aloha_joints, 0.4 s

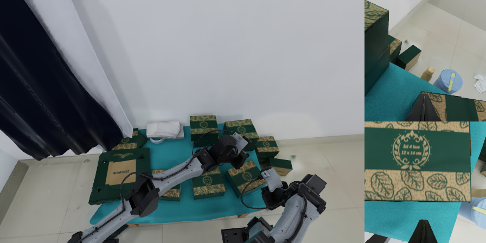R joints -56 53 33 -60 -29 -74, 153 -390 94, 49 14 -86, 34 -94 5, 0. L joints -63 160 148 -15 14 -13, 302 -358 113, 19 -88 -44, -89 -34 30, 0. Camera -46 -63 833, 62 -2 -78, -7 -100 -3
[-1.094, 2.797, 2.588, -0.260, 0.237, -0.220, 0.00, -0.977, 0.916, 0.581, -1.044, -0.501, -1.287, 0.00]

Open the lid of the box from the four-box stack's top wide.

[-1.095, 2.840, 2.608, -0.285, 0.176, -0.238, 0.00, -1.005, 0.944, 0.538, -1.037, -0.493, -1.291, 0.00]
